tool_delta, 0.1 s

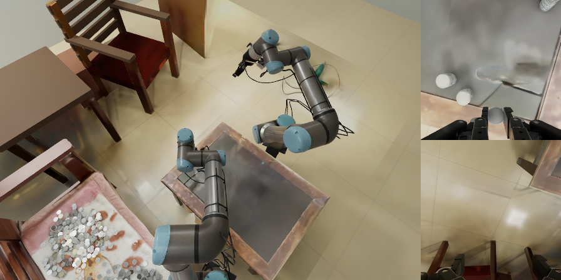R 154 946 1012, -43 88 22, -43 1 -90, 88. L -114 1199 539, 0 100 0, -45 0 -89, 23. Camera 1373, 0 87 50, 100 0 0

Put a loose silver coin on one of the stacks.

L528458503500500488477
